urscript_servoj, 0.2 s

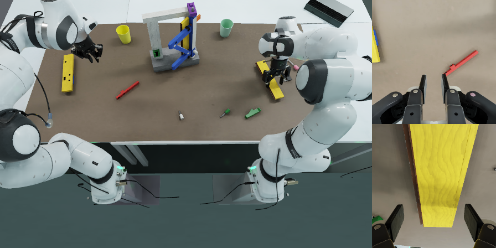R joints -16 6 10 -127 -9 110 -15, 427 -475 48, -39 -10 -91, 28 -96 -1, 78. L joints -30 -27 24 -134 12 115 -13, 451 425 234, 10 1 -100, 9 -100 0, 25. Camera -226 3 1034, 40 0 -92, -1 -100 0
servoj([-0.2773, 0.1124, 0.1770, -2.2083, -0.1602, 1.9186, -0.2700]) # right
rq_move(29) # right
servoj([-0.5191, -0.4750, 0.4127, -2.3377, 0.2160, 2.0072, -0.2331]) # left
rq_move(182) # left

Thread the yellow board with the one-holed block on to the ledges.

servoj([-0.2723, 0.1645, 0.1742, -2.1881, -0.1799, 1.9355, -0.2416]) # right
rq_move(27) # right
servoj([-0.5197, -0.4743, 0.4128, -2.3371, 0.2150, 2.0074, -0.2319]) # left
